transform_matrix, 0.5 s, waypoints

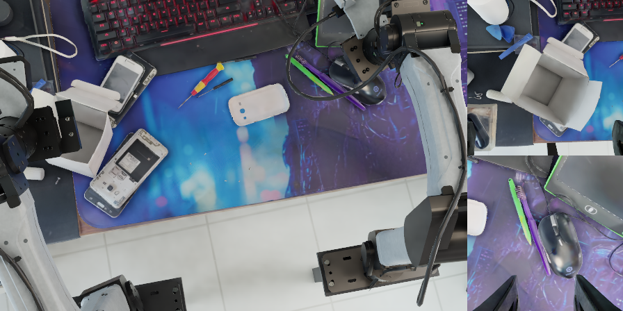R 341 -236 181, 31 9 -95, 37 -93 3, 39. L 272 271 306, 47 -2 -88, -1 -100 2, 98. Camera 0 36 1121, 21 -4 -98, -18 -98 0
right matrix: 0.874 0.374 0.310 0.341 0.364 -0.927 0.093 -0.236 0.322 0.032 -0.946 0.181; gripper: 0.039
left matrix: 0.884 -0.008 0.468 0.272 0.004 -1.000 -0.024 0.271 0.468 0.023 -0.883 0.306; gripper: 0.098

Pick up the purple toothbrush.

right matrix: 0.741 0.645 0.186 0.382 0.624 -0.764 0.164 -0.200 0.248 -0.005 -0.969 0.052; gripper: 0.016
